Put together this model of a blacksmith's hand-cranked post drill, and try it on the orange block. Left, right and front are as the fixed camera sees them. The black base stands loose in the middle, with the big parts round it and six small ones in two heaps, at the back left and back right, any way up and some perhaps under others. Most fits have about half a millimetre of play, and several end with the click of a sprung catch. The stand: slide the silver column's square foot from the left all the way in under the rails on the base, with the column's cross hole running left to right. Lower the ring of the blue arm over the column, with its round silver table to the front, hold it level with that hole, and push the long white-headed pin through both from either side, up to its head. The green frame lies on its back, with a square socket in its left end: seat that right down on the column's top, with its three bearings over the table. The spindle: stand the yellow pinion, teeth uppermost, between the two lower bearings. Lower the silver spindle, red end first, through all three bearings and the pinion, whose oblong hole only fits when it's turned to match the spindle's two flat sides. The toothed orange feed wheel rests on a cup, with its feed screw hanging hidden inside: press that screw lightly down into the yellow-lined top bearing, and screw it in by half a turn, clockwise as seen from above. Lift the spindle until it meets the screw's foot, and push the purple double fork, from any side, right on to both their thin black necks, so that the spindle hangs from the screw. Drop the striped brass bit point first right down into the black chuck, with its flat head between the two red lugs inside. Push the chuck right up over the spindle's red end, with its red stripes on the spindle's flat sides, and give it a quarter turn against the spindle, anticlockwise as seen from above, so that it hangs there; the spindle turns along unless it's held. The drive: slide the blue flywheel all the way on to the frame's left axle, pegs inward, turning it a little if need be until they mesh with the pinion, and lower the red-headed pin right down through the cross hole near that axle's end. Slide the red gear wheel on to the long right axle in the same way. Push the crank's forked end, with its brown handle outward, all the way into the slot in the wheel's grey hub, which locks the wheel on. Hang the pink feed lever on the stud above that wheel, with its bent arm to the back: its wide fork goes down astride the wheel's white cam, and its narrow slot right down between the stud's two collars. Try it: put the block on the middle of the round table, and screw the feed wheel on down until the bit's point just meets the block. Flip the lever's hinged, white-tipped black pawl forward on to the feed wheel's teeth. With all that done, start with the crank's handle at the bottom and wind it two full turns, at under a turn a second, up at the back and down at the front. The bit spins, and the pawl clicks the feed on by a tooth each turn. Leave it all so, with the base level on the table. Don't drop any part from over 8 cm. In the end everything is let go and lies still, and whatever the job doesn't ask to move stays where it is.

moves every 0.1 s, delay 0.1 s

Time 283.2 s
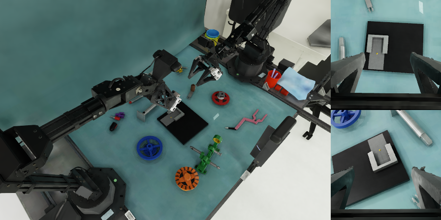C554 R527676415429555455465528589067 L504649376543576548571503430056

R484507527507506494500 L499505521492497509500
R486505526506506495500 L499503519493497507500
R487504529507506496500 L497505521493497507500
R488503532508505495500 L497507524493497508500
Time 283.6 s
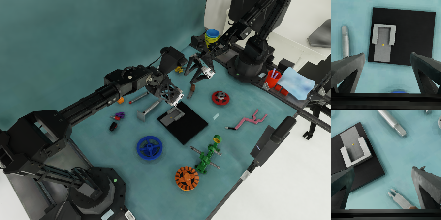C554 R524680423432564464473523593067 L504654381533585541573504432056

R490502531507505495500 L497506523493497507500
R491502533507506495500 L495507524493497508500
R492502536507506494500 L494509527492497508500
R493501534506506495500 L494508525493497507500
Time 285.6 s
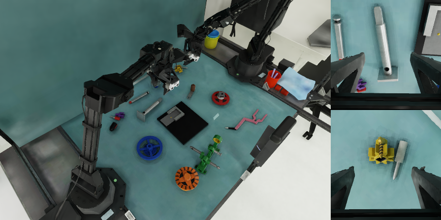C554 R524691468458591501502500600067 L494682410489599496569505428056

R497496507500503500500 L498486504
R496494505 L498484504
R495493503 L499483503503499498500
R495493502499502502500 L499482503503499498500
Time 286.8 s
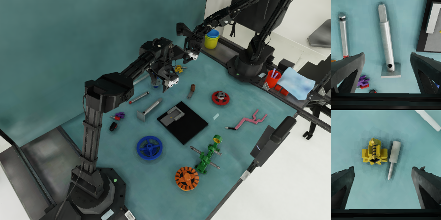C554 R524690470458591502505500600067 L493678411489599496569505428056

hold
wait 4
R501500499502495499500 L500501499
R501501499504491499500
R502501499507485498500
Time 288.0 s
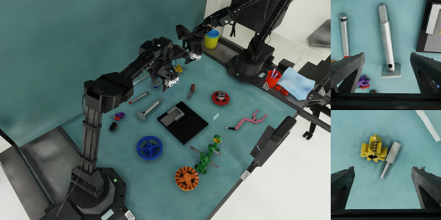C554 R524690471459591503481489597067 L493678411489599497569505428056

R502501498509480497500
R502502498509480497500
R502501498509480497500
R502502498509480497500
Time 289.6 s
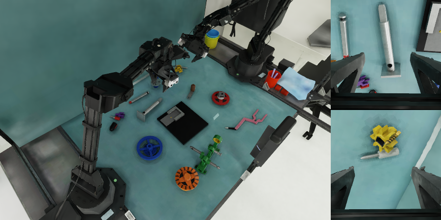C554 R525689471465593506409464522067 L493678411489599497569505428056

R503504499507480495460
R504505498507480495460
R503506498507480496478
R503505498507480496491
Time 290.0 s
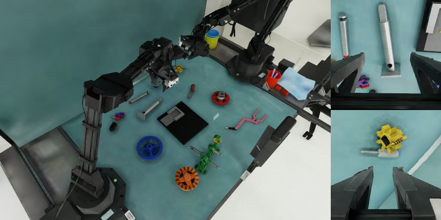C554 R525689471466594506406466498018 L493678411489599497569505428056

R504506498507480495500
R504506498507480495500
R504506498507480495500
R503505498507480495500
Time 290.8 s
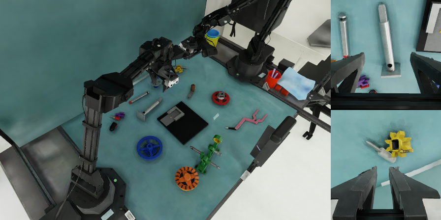C554 R526690471469595507420478444013 L493678411489599497569505428056

R504507499507480494500 L490506490495495502500
R504506499507480494500 L485510486493494503487
R504507498507479494500 L482511487494493502487
R504507498507479495500 L479514487494492503492
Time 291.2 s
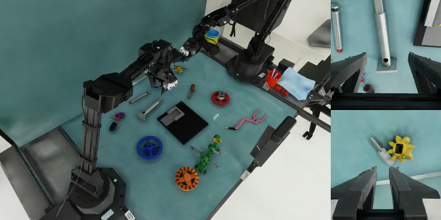C554 R526690471471595508436487424013 L490681406486599489572503431044

R504507498506479494500 L478517486493491503500
R504507498506480494500 L481522487494493503500
R504508499506482495500 L485523490495495502500
R504508498504487496500 L490519494497497501500
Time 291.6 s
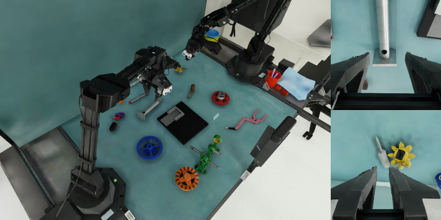C554 R526691471472596509455496411013 L484688402484597482577501436043

R505509499503489495500 L493516495498497501500
R506510499503489495500 L493517496498497501500
R506510500503490495500 L493516496498498501500
R506511500502492496500 L493515496497499501500
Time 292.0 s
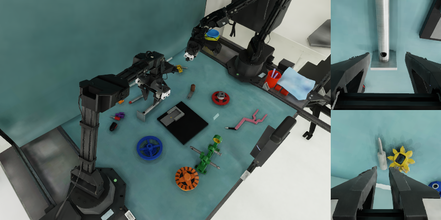C554 R526692471473596509466500406013 L483692400484597481578500438043

R505512501502495496500 L493513498
R505514501501497496500 L494514499498499501500
R504515501501497496500 L495514499
R503515502501497497500 L495515499
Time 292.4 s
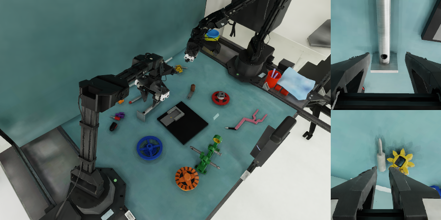C554 R525694471473596509471501404013 L482694400484597481578500438043

R504514501501498497500 L495512500499500501500
R506511502500499496500 L495512499
R507509502500499496500 L495510499
R507508502500499496500 L496509498497499502500
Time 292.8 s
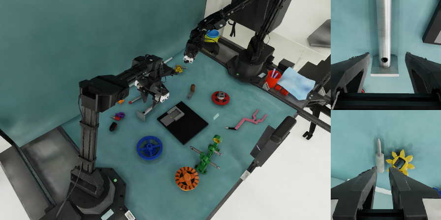C554 R524695471473596509472501404013 L482695400485597481578501438043

R508508501500500496500 L496508499497499502500
R508507501500500496500 L496508499
R507506501500500497500 L497506501
R505505501 L498503501
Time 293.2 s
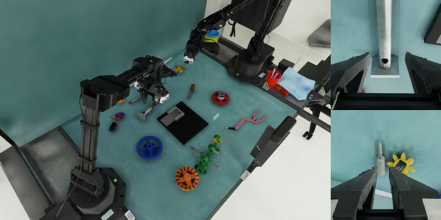C554 R525696471474596509473502404013 L481697400483596479578500438043

R503503501 L499502501
R503502500
hold
L501499501
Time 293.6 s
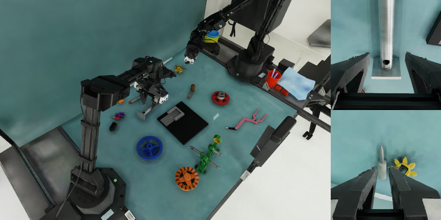C554 R526697471476597509473502404013 L481697400483596479579500438043

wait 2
R497501500
R495504500
R494504501499500499500
R493504501
R490503502
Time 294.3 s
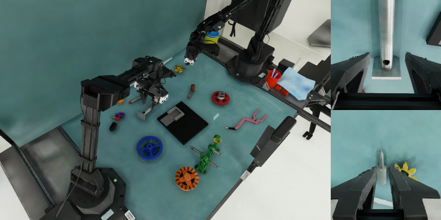C554 R526699471478597508473502404013 L481697400483596479579500438043

R490501501499501501500
R491502501499500500500
R491502502
R493503503499500500500
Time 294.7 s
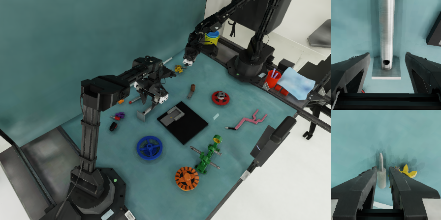C554 R525702471480598507473502404013 L481697400483596479579500438043

R493503502499500500500
R492503502499500499500
R491502501
R492503501
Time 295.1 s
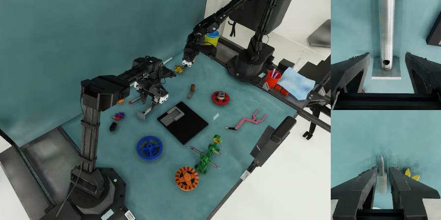C554 R525704472482598506473501404013 L481697400483596479579500438043

R492504502499500500500
R492503502
R492503502
R492503501500500501500
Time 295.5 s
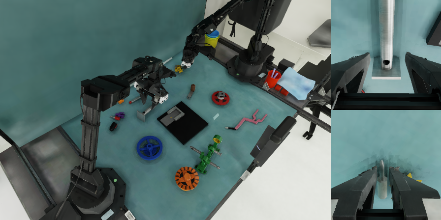C554 R524707472484599505474501404013 L481697400483596479579500438043

R495503500500500500500
R498502500
R500501501500500499500
R502502501
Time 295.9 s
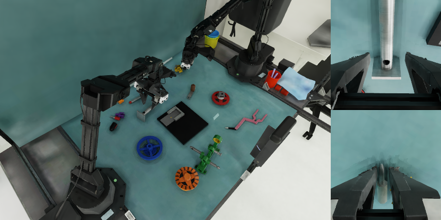C554 R524708472485599505474501404013 L481697400483596479579500438043

hold
hold
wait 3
R500500500500500500487
R500500500500500500487
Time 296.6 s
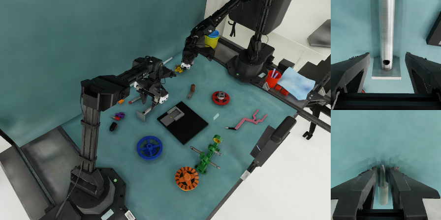C554 R525709472485599505474501404008 L481697400483596479579500438043

hold
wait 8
R496486503500500501497
R492472507500500503497
R491473506500501504497
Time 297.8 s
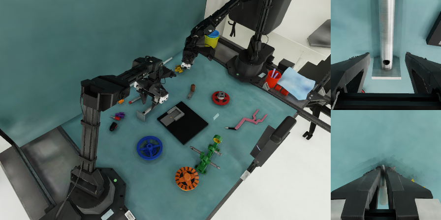C554 R525706473486599505474501403004 L481697400483596479579500438043

R491477508500506504497
R494482509500510503497
R494485509500514502497
R494488508500515502497
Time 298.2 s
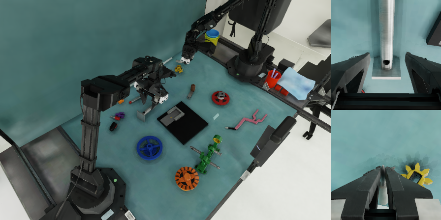C554 R525702476486599506464501407004 L481697400483596479579500438043

R494491507500515502497
R495494507500515502497
R495494507500514502497
R495495507500514502497
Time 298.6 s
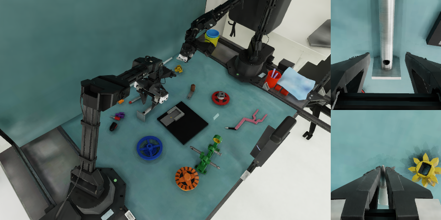C554 R525701478488599509447501415004 L481697400483596479579500438043

R495496507500514502497 L498508498
R495497506500513502497 L495516497
R495497504500509501497 L496515497
R497500504500508501497 L495516496
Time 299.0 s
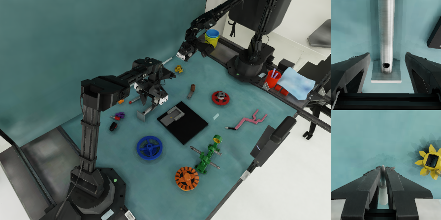C554 R526701480489599510435501424004 L481700399484597480579501438043

R499502504500509501497 L495517496
R500503504500509500497 L494517495
R501505502500505500497 L495513496
R500507501 L495511497
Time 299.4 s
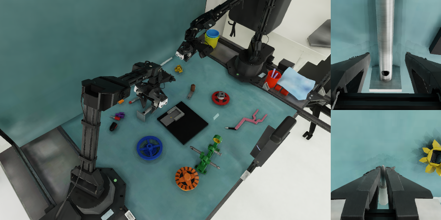C554 R526703481490599511429501430004 L480703398484597480578501438043

R500508500 L496510498
R500509500 L496510497
R500508500 L496510497
R500507500 L496509497
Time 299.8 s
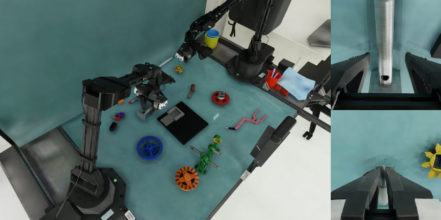C554 R526706481490599511429500430004 L480705398484597480578501438043

R501505500 L496508497
L496506497
L497505497499500500464
L497505498499500500464
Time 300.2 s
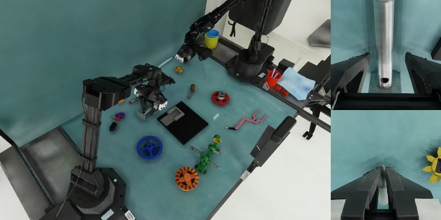C554 R526707481490599511429500430004 L480706398484597480578501438029

L497504498499500500477
L497503498499500500491
L497503499499500500491
L498503499499500500491
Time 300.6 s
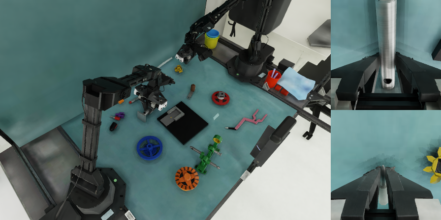C554 R526707481490599511428500431004 L480706398484597480578501438017

L497503499
L497503498
L497503498
L498503499
L497503498
L497503498
L497503499
L497503499
L497503498
L501489501500501500490
L503474504502501499490
L505468505503501499490
L505463504510502497490
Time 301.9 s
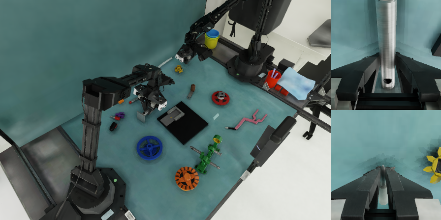C554 R526707481490599511428500431004 L480704397483596479579500438017

L505464499514503496490
L506470495518505494490
L508476494521507493490
L509482495522507492490
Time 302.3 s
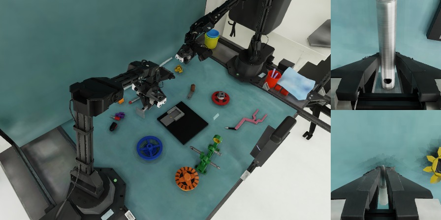C554 R526707481490599511428500431004 L480696397487599493577506436017

L509485495522507491490
L509488495522508490490
L508489495522508490490
L509489494522508490490
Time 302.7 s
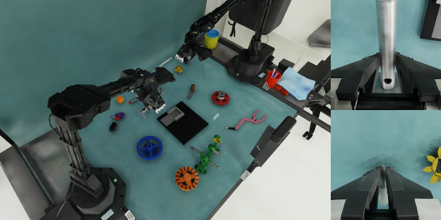C554 R526707481490599511428500431004 L482692394499598522572516432017

L509490494521508489490
L510491495521508488490
L509492495520508488490
L508492495520507487490
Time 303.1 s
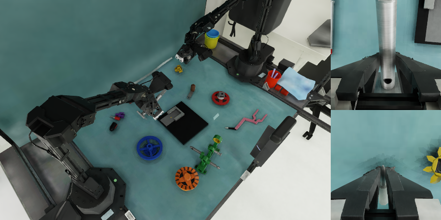C554 R526707481490599511428500431004 L483690391514589543569523431017

L506493495519506487490
L507494494519507486490
L508494494518508485490
L507497493516507485490
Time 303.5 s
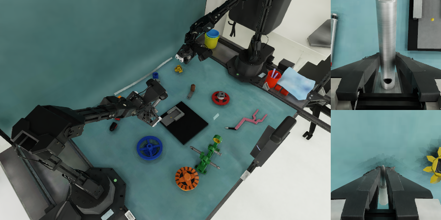C554 R526707481490599511428500431004 L486689388531574559567527431017

L507499493515506484490
L508498492514506483490
L508498492512506482490
L508501492510506482490
